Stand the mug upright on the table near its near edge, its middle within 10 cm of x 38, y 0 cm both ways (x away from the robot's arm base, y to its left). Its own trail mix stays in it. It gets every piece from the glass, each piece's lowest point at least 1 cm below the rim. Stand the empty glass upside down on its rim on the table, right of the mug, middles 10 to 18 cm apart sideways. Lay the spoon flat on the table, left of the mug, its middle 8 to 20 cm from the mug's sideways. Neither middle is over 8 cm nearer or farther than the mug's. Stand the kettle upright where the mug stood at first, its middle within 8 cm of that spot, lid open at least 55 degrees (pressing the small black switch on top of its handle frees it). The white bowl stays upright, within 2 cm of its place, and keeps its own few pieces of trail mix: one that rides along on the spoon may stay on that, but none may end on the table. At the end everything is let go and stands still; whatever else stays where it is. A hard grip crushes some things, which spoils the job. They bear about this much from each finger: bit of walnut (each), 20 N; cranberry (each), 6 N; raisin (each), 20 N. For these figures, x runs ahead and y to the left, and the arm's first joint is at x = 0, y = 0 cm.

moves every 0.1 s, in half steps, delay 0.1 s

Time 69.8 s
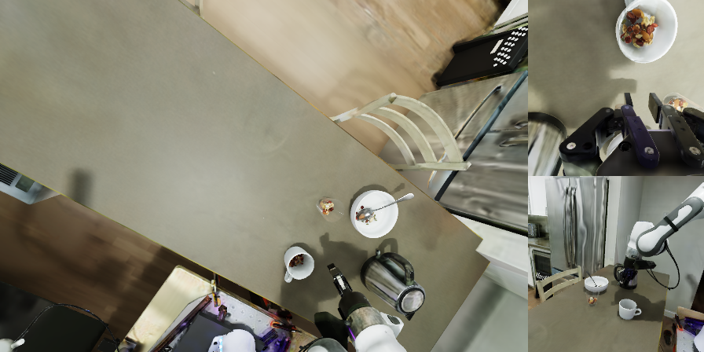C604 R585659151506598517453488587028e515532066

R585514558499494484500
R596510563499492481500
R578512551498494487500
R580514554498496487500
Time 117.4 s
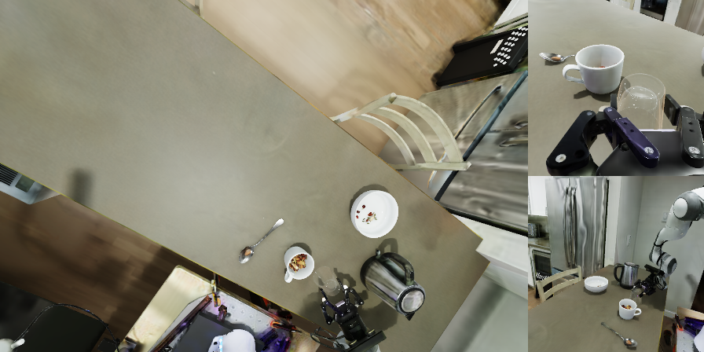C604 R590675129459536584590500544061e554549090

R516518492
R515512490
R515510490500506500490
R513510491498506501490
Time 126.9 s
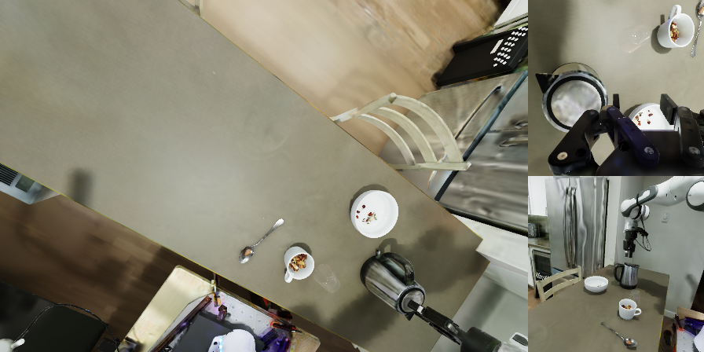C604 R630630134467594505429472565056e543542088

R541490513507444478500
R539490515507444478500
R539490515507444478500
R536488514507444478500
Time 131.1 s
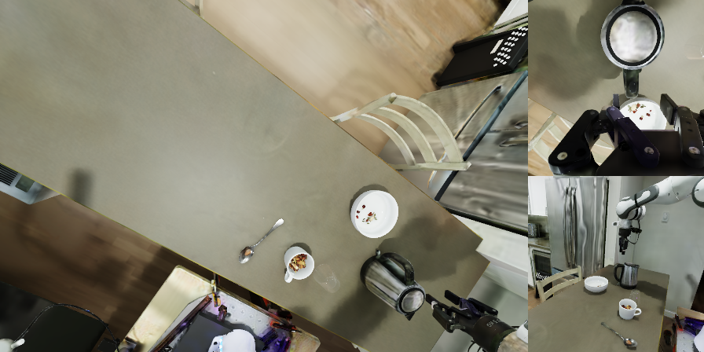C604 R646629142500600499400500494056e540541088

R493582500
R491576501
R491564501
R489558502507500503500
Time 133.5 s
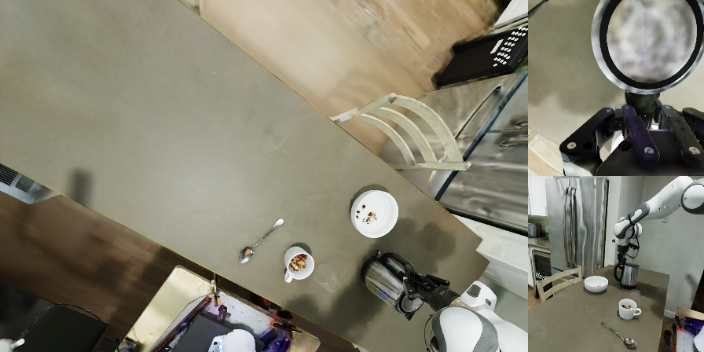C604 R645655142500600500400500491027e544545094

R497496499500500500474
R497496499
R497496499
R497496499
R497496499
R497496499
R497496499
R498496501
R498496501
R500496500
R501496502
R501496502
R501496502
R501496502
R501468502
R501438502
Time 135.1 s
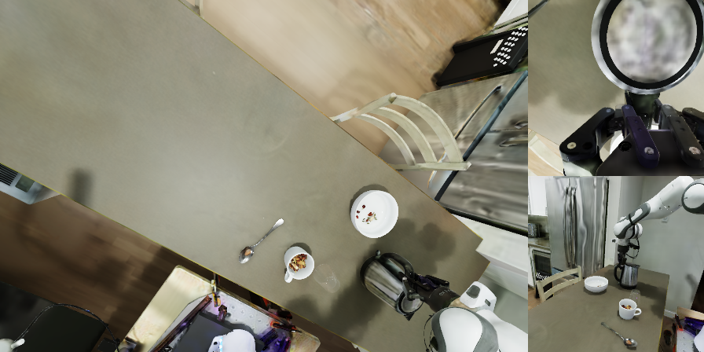C604 R645655142500600500400500491027e543544093

R484408518
R468384534
R453392549
R446408556494502499490
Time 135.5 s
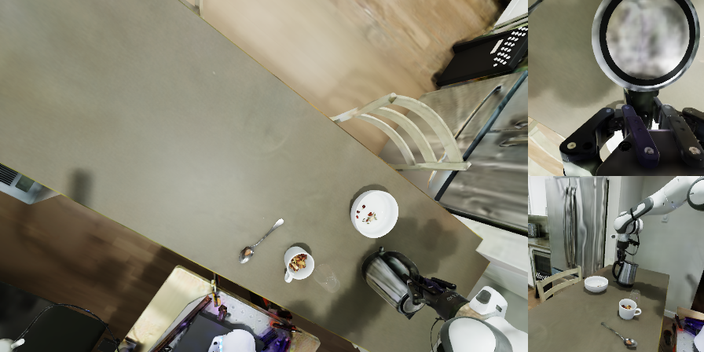C604 R641646145499600501401499490027e541542091

R446430556494502499490
R448444555492504498490
R451450555492504498490
R452448554491504497490
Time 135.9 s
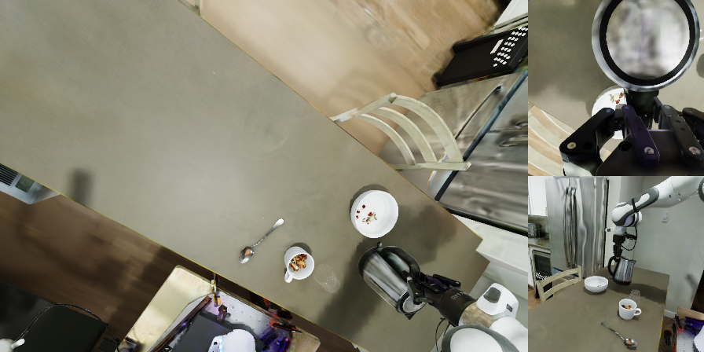C604 R630637155499600501401499490027e535539088

R453444556493502497490
R455442558493502497490
R455440558493504497490
R455442558492504496490
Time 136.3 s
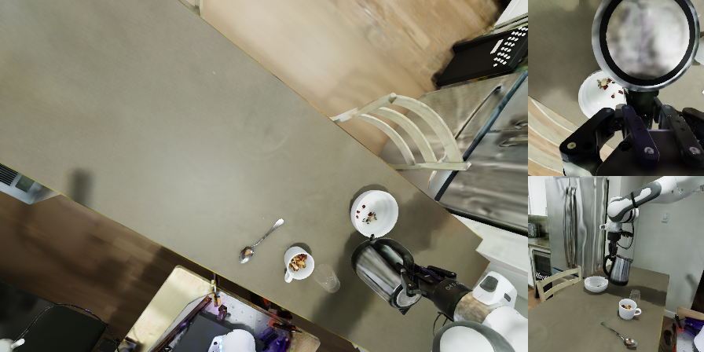C604 R621632164498600500401498489027e532538088

R453446559492504496490
R453450559492504496490
R452458562492504496490
R451464563492504496490
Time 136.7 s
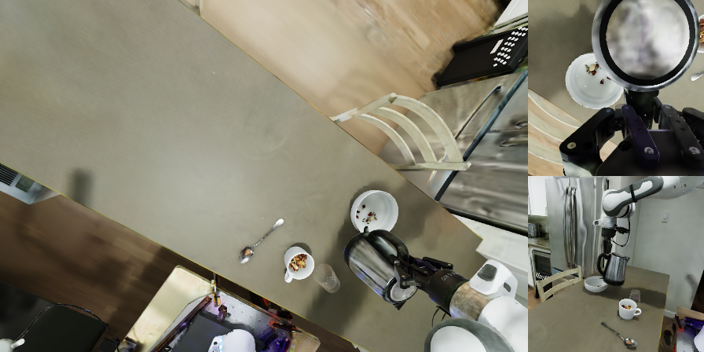C604 R611627174498600499401498490027e530538088

R452468564492504496490
R453478566492504496490
R454488568492502496490
R457496568491502494490
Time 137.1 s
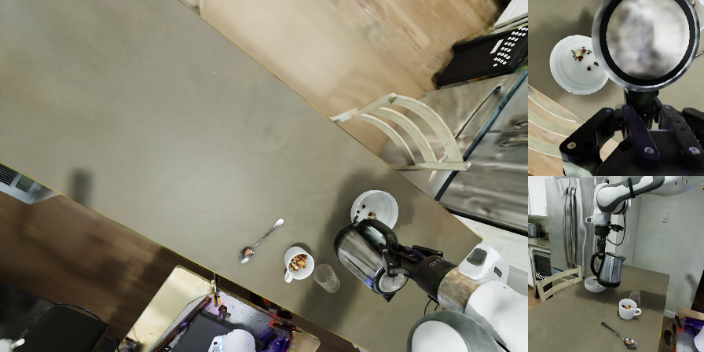C604 R600624184498600499401498490027e528538090

R459508571489504495490
R460518573489504495490
R462524572489504495490
R463528574491504494490
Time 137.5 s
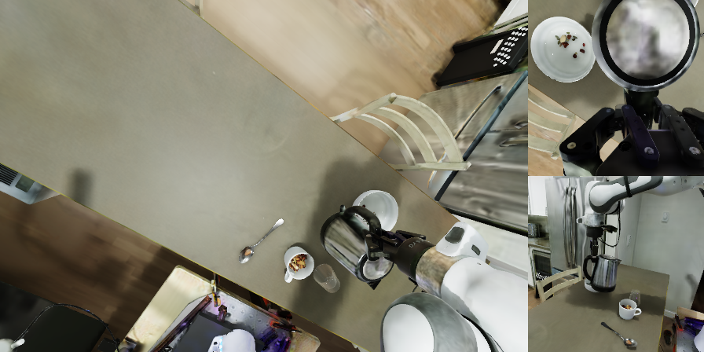C604 R589626193498600498401498489027e527539093

R464530575492504496490
R465530577494504495490
R466532579494504495490
R465534580495504493490
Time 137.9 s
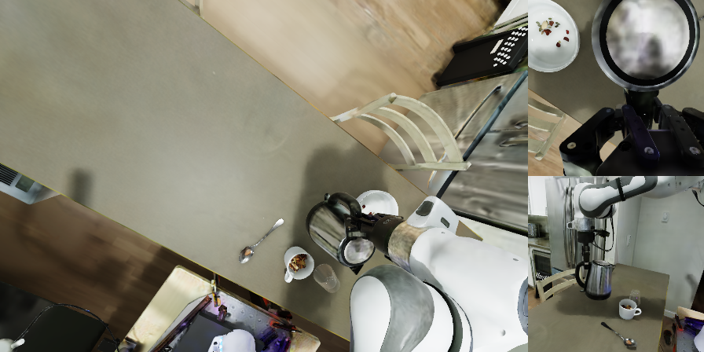C604 R580631201498600495401498489027e526542099

R464534582495504493490
R464536585497504495490
R464536585497504495490
R464538585497504495490
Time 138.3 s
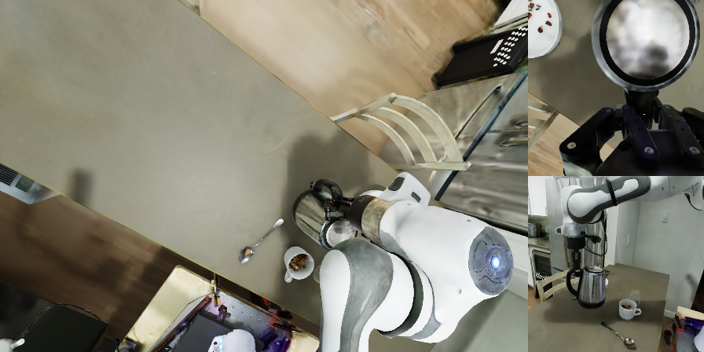C604 R570637210499600494401498489027e525545106

R467550583497504495490
R471560578497504495490
R482556566
R497562548
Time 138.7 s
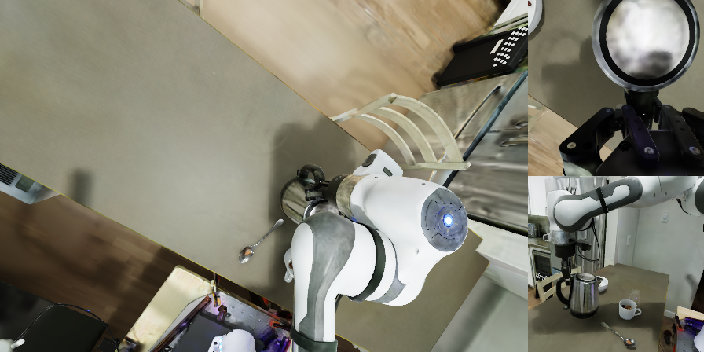C604 R562644219499600492401498489027e524550113

R509562535
R517552525
R518544519
R516526516
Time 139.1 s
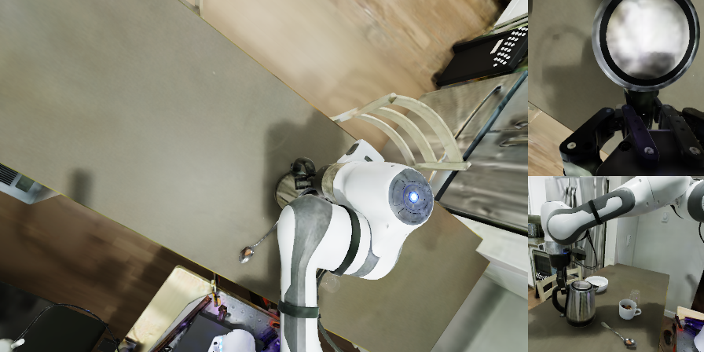C604 R560652223500600492401499489027e524554117

R515514514
R513508513500504500519
R513508513500504500519
R513508513500504500519
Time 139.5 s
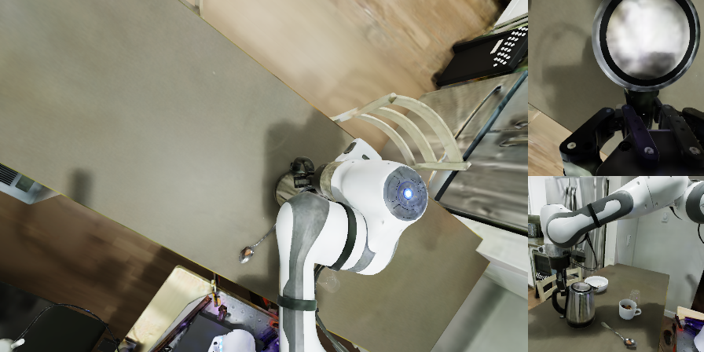C604 R561653223500600492401500489030e524555118

R512514507499504498512
R510522500
R507524500
R506520501
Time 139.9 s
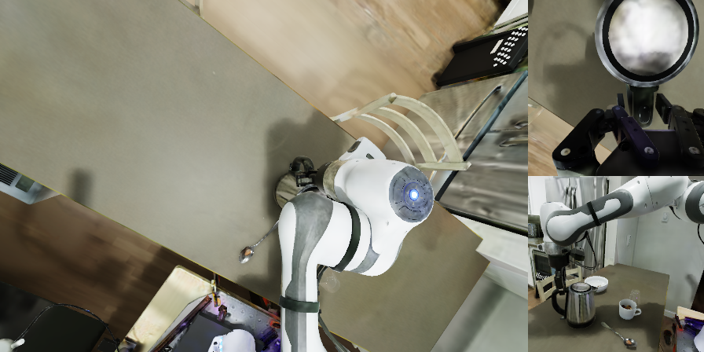C604 R562653224501600493400500491046e524555118

R502514503
R502506506
R501500504
R501496502
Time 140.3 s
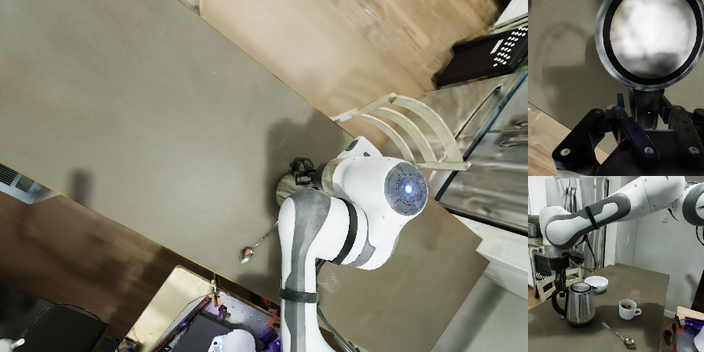C604 R562655224501600492400500491046e524556119

R502496499
R500470507503500501500
R498446516508500502500
R496422519511500502500
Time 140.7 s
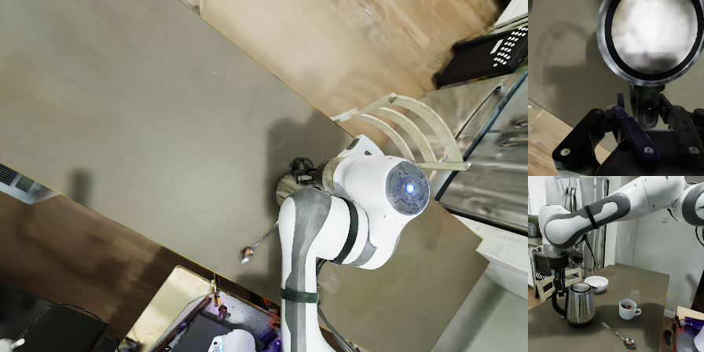C604 R563654226501600493400501491046e525556119

R494408519512500504500
R491428508509500503500
R489454498505500504500
R489480491501500504460
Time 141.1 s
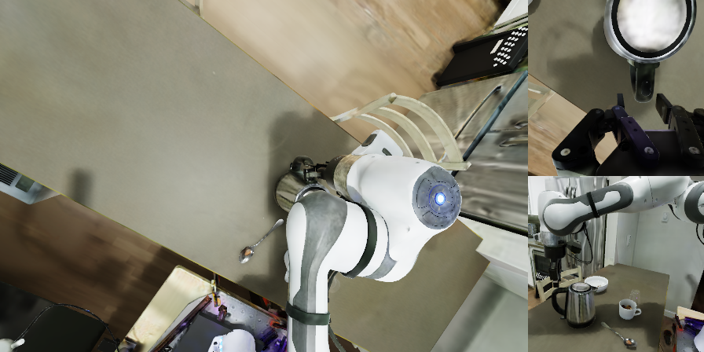C604 R563643230502600500400502491046e525555118

R488496489499500506460
R489500488499500506460
R490498490501500504468
R489498491501500504478
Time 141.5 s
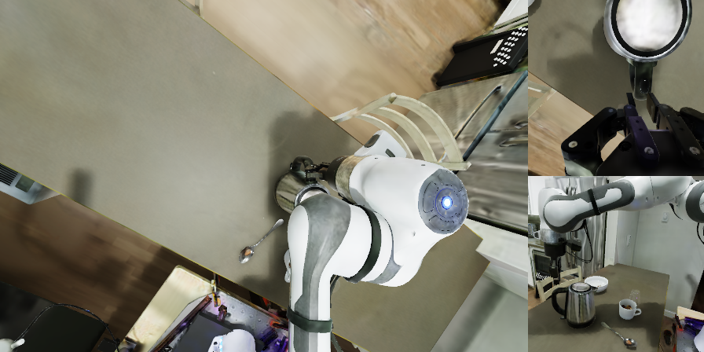C604 R563642230502600500400502491017e525554117

R490498492501500504488
R492498491
R494498492
R497498492
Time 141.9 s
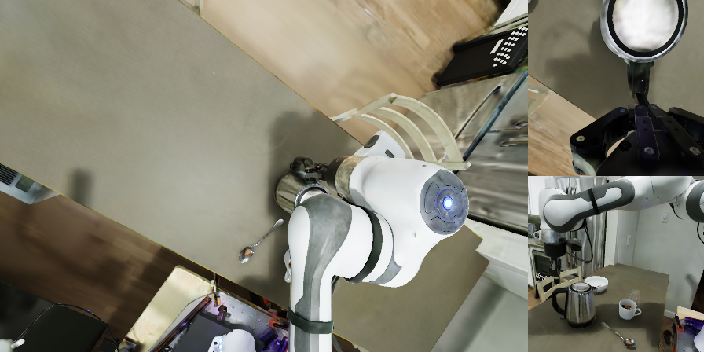C604 R562642230500600500400500492000e525554117

R498498494
hold
hold
hold
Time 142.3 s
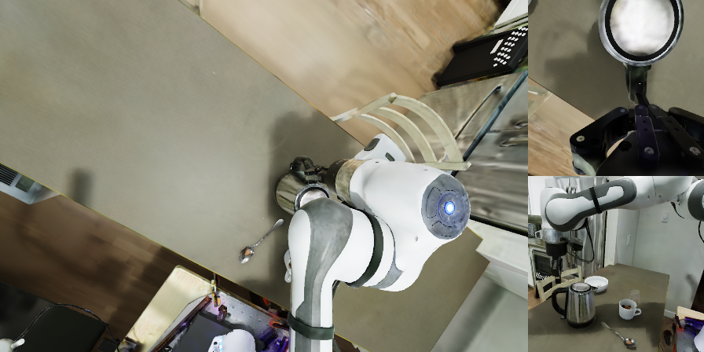C604 R562641229500600499400500492000e524553116

R501502504
R502502506
R502502506
R502502506
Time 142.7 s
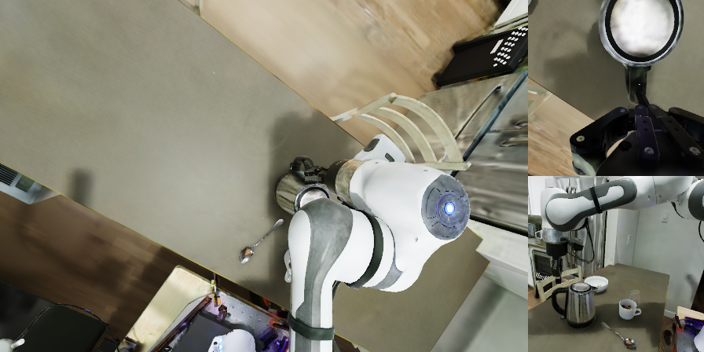C604 R562641228500600499400500491000e524553116

R502502506
R502502506
R502502506
R502502506
R501502504
R502502503
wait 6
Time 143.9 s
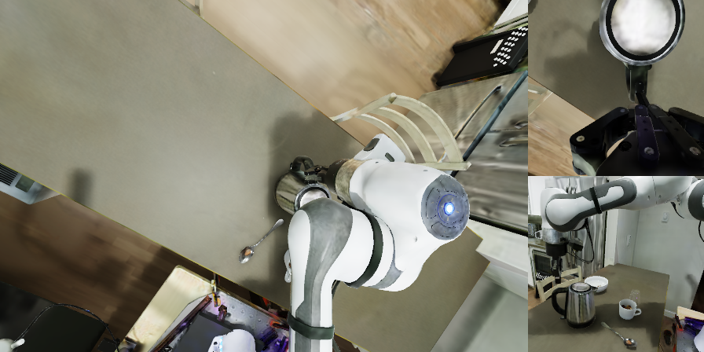C604 R562641229500600500400500491000e524553116

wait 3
R499504498
R497508495
R495508493
R493512490
R491516487
R490514485
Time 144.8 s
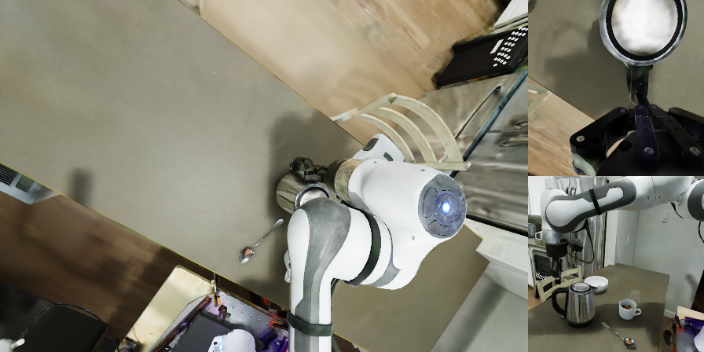C604 R562643229500600500400500491000e524553116

R490516485
R488516486
R488512486
R489514488
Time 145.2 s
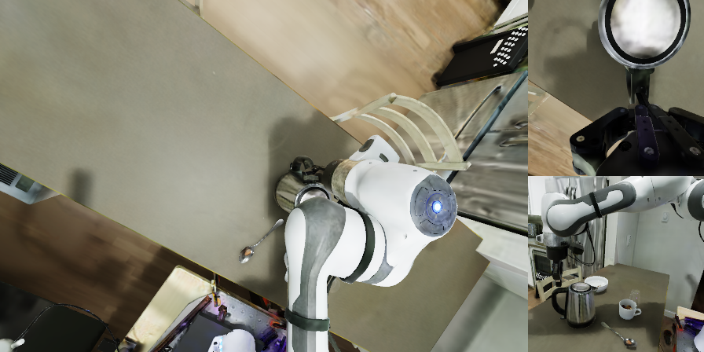C604 R562645228500600500400500491000e524553116

R489514488
R490512490
R490514490
R490518490
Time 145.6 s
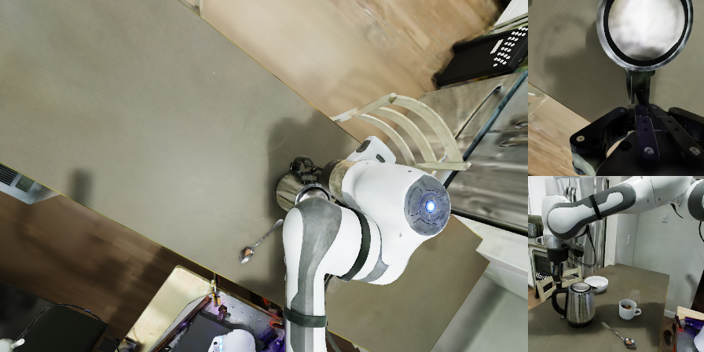C604 R562647228500600500400500491000e524553116

R490520490
R492524488
R492530488
R494530487
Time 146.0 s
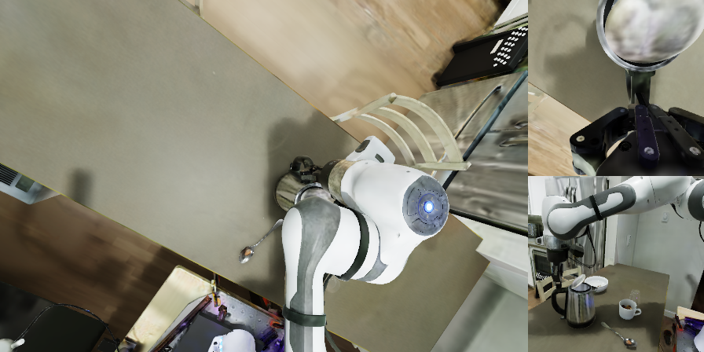C604 R561647228500600501400500491000e524553116

R500500500500500500500
hold
hold
hold
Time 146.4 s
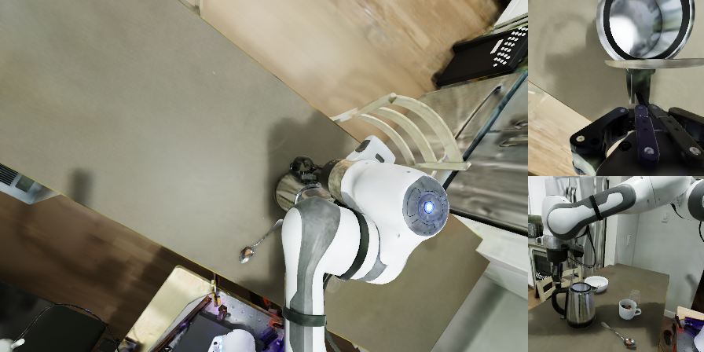C604 R561647229500600501400500491000e524553116

hold
R499476498
R500448500
R499410498500500500540
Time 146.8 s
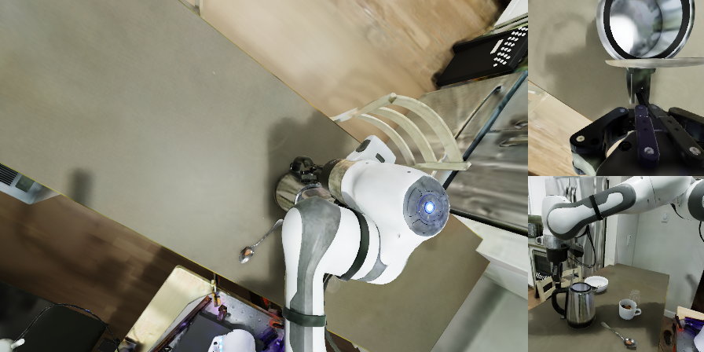C604 R561646229500600502400500491000e524553116

R498378494498500501540
R499354488497500499540
R502344484496502501540
R502362484496502501540
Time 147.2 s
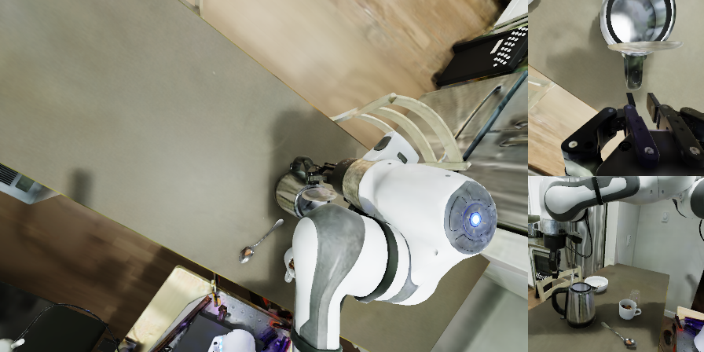C604 R561631231500600503400500490027e524552114

R504384485496502498540
R504430488496502498540
R505464489494502499537
R507488488494502499527
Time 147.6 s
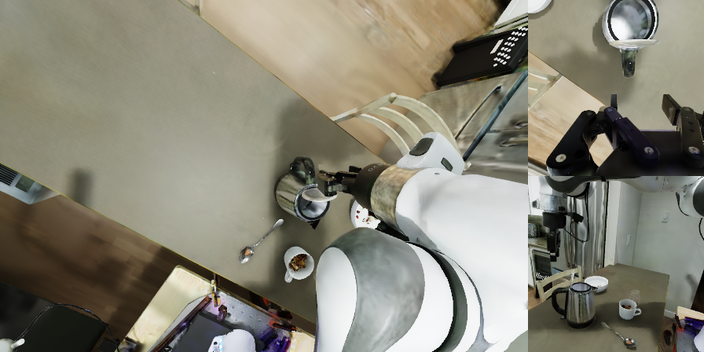C604 R561614230499600503401500490066e524550113

R507496488494502499518
R506496491494502499508
R506496491
R505496494
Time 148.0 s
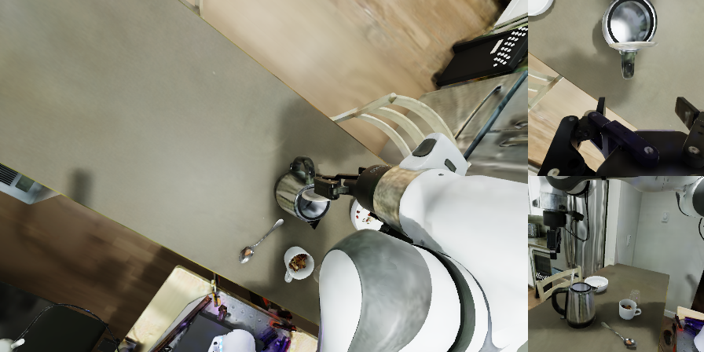C604 R561614229499600502401499490088e524551113

R505496497
hold
hold
hold
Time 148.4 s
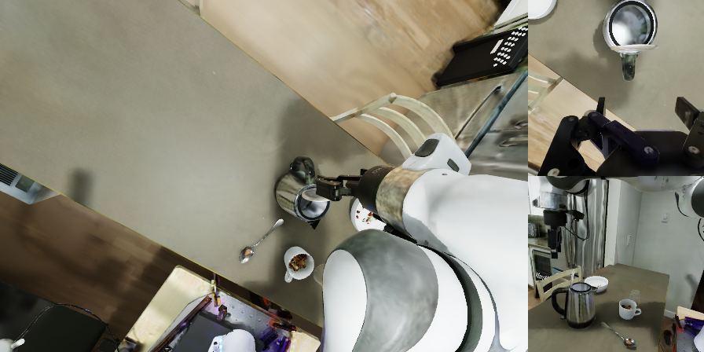C604 R561613229499600501401499490088e525551113

hold
hold
hold
hold
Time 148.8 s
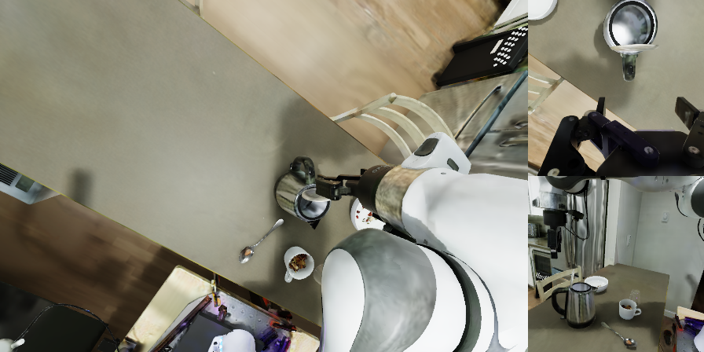C604 R561613229500600501400500490088e525551114

hold
hold
hold
hold
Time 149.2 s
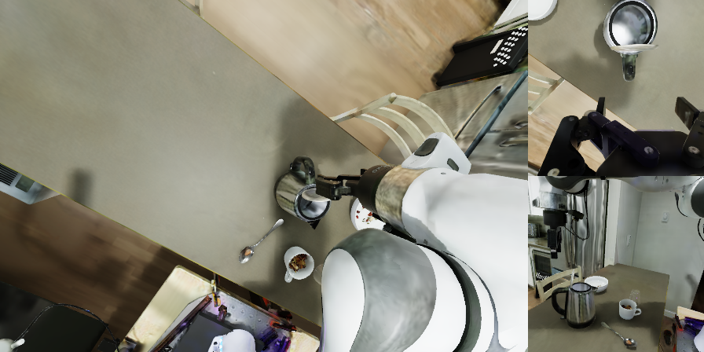C604 R561613229500600501400500491088e525551114

hold
hold
hold
hold
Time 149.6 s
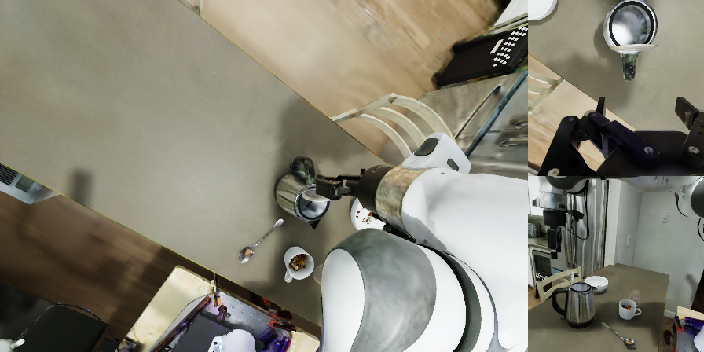C604 R561613229500600501400500491088e525551114

hold
hold
hold
hold
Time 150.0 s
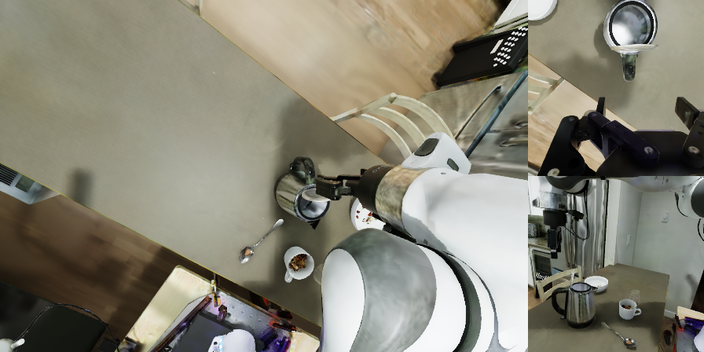C604 R561613229500600501400500491088e525551114

done
